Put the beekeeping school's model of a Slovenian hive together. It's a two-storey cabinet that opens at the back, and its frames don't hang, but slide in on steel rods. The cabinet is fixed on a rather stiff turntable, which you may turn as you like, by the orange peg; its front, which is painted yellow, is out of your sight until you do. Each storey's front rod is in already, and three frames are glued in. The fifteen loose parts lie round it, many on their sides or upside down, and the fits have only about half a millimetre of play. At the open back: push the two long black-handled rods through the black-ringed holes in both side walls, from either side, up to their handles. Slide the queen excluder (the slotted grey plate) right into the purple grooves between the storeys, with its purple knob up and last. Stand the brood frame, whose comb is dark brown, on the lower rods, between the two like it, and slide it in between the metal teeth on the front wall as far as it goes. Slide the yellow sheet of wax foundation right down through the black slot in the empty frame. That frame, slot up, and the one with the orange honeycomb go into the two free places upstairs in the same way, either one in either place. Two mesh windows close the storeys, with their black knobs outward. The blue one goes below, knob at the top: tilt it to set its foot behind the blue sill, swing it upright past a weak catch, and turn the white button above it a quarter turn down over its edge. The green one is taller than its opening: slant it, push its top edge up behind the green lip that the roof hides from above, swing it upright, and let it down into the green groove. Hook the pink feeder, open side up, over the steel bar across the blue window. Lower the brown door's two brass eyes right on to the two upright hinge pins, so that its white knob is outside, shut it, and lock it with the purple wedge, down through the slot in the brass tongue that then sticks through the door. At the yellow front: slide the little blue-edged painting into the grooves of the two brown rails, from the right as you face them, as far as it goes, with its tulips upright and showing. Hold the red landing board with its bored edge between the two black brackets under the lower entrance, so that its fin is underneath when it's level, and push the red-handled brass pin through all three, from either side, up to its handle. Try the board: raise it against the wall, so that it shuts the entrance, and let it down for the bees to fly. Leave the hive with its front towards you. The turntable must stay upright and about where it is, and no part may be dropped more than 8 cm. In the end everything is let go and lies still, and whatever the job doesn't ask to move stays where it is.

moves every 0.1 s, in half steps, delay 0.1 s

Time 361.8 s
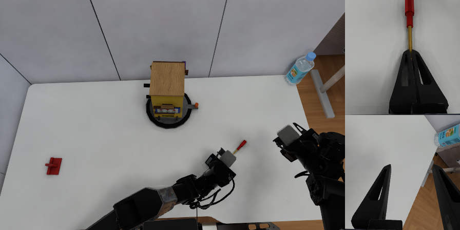C565 R586670320494556582566440545051 L551716309562547563571500430004

L503454488500502498496
L505460490
L508464495502500494496
L506472496
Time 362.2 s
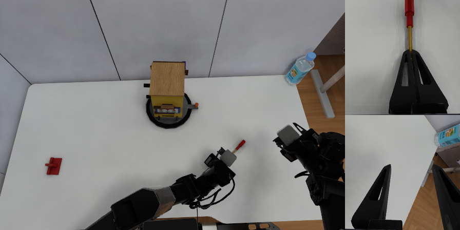C565 R586670320494556582566440545051 L550714308561549562571501430004

L506478494
L506478496
L506478496
L506482498
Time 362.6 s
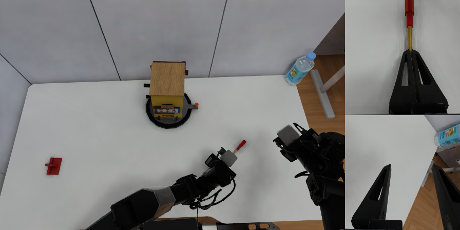C565 R586670320494556582566440545051 L550713308561548562571500430004

L504488500
L502494500
hold
hold
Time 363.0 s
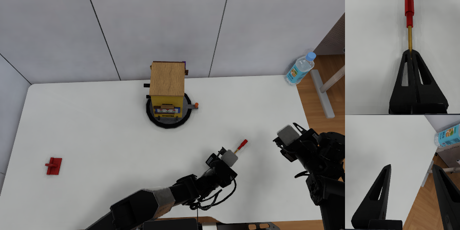C565 R586670320494556582566440545051 L551711308562547563571500430004

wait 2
R478510501494484502486 L476488506504510502496
R458520501490468503486 L449474513508518505496
R452526503488466505492 L424468521512522505496
R454528503488466505500 L418468525514524501496
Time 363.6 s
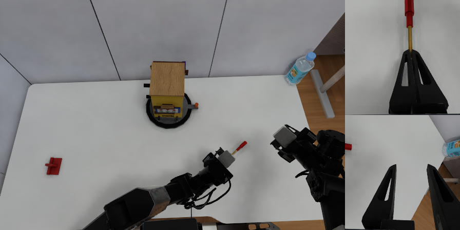C565 R579674320477561576557445561037 L543708309570545556560506420004

R470518502492478503500 L445478516510514501496
R472518502492480503500 L443486514508514503496
R462518502492470503500 L437490510512524505496
R472514502492478503500 L443494512508516505496
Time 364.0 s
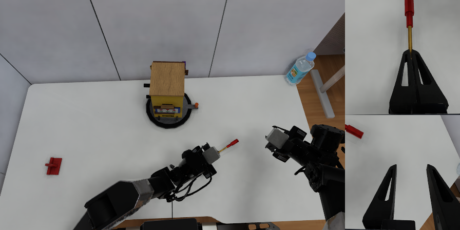C565 R573677320463564567546450573037 L532706310576543548548513413004

R472518504490480503500 L439490520508514503496
R460520501490470503500 L435490512512524503496
R468516502494478504500 L443494512508514503496
R470520502492478503500 L439492520508512503496
